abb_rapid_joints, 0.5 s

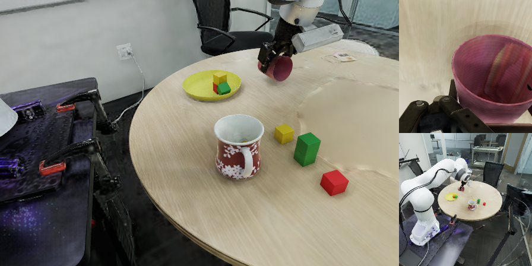R joints -15 68 27 -71 -5 132 -100, 721 134 51, -7 38 -92, -99 -17 1, 68. Camera 306 -496 375, 20 77 -61, 95 -31 -9
MoveAbsJ [-14.6,67.9,27.2,-70.8,-4.9,131.6,-100.2], vmax, fine, tool0;
g_MoveTo 68.0;

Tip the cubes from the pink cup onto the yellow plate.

MoveAbsJ [-14.2,70.8,27.0,-68.7,-7.6,133.1,-97.5], vmax, fine, tool0;
g_MoveTo 28.3;
